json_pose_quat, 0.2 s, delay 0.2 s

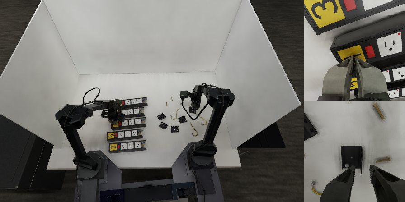R 356 -360 54, -1 0 -100, 95 -31 -1, 21. L 273 190 59, -16 5 -99, -33 -94 0, 0. Camera -155 -35 1071, 49 -3 -87, -10 -99 -2
{"right": {"position": [0.356, -0.360, 0.054], "rotation": [0.004, -0.809, -0.587, 0.005], "gripper": 0.021}, "left": {"position": [0.273, 0.190, 0.059], "rotation": [0.013, -0.982, 0.168, 0.084], "gripper": 0.000}}

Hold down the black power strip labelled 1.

{"right": {"position": [0.356, -0.363, 0.021]}, "left": {"position": [0.274, 0.189, 0.054], "rotation": [0.013, -0.982, 0.167, 0.082]}}
